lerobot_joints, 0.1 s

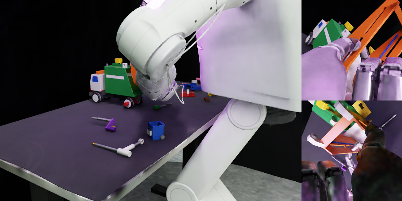R joints 136 -28 -30 117 -125 18 8, 408 13 310, 60 -15 -79, -20 -98 2, 91, tips -52 -43 201, -53 -150 200, -18 -75 99, 1 -78 91, 19 -87 80. L joints 42 -55 8 110 96 21 -23, 401 58 194, 90 -19 39, -21 -98 1, 2, tips -37 90 190, -37 99 190, -17 75 101, 3 76 93, 21 82 84. Camera -227 922 338, 54 -80 -26, -83 -56 0
{"right_j1.pos": 135.6, "right_j2.pos": -28.3, "right_j3.pos": -30.4, "right_j4.pos": 117.4, "right_j5.pos": -125.2, "right_j6.pos": 17.9, "right_j7.pos": 7.5, "right_grip.pos": 97, "right_thumb_x.pos": -52.1, "right_thumb_y.pos": -42.9, "right_thumb_z.pos": 201.5, "right_index_x.pos": -53.1, "right_index_y.pos": -149.6, "right_index_z.pos": 199.9, "right_middle_x.pos": -17.5, "right_middle_y.pos": -74.8, "right_middle_z.pos": 99.2, "right_ring_x.pos": 1.1, "right_ring_y.pos": -78.5, "right_ring_z.pos": 90.6, "right_little_x.pos": 19.3, "right_little_y.pos": -86.8, "right_little_z.pos": 80.0, "left_j1.pos": 41.8, "left_j2.pos": -55.3, "left_j3.pos": 7.8, "left_j4.pos": 109.5, "left_j5.pos": 96.5, "left_j6.pos": 20.6, "left_j7.pos": -22.9, "left_grip.pos": 2, "left_thumb_x.pos": -36.7, "left_thumb_y.pos": 90.1, "left_thumb_z.pos": 189.9, "left_index_x.pos": -36.8, "left_index_y.pos": 98.6, "left_index_z.pos": 189.6, "left_middle_x.pos": -16.6, "left_middle_y.pos": 74.7, "left_middle_z.pos": 100.7, "left_ring_x.pos": 2.8, "left_ring_y.pos": 75.5, "left_ring_z.pos": 92.7, "left_little_x.pos": 20.6, "left_little_y.pos": 82.5, "left_little_z.pos": 84.1}

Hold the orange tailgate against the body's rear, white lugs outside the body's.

{"right_j1.pos": 135.4, "right_j2.pos": -28.4, "right_j3.pos": -30.6, "right_j4.pos": 117.3, "right_j5.pos": -125.4, "right_j6.pos": 17.6, "right_j7.pos": 7.4, "right_grip.pos": 100, "right_thumb_x.pos": -52.1, "right_thumb_y.pos": -43.0, "right_thumb_z.pos": 201.5, "right_index_x.pos": -52.9, "right_index_y.pos": -149.2, "right_index_z.pos": 200.0, "right_middle_x.pos": -17.5, "right_middle_y.pos": -74.8, "right_middle_z.pos": 99.2, "right_ring_x.pos": 1.1, "right_ring_y.pos": -78.4, "right_ring_z.pos": 90.7, "right_little_x.pos": 19.3, "right_little_y.pos": -86.8, "right_little_z.pos": 80.0, "left_j1.pos": 41.8, "left_j2.pos": -55.3, "left_j3.pos": 7.8, "left_j4.pos": 109.5, "left_j5.pos": 96.5, "left_j6.pos": 20.6, "left_j7.pos": -22.9, "left_grip.pos": 0, "left_thumb_x.pos": -36.8, "left_thumb_y.pos": 90.0, "left_thumb_z.pos": 190.0, "left_index_x.pos": -36.7, "left_index_y.pos": 98.5, "left_index_z.pos": 189.5, "left_middle_x.pos": -16.6, "left_middle_y.pos": 74.7, "left_middle_z.pos": 100.7, "left_ring_x.pos": 2.8, "left_ring_y.pos": 75.5, "left_ring_z.pos": 92.7, "left_little_x.pos": 20.6, "left_little_y.pos": 82.5, "left_little_z.pos": 84.1}
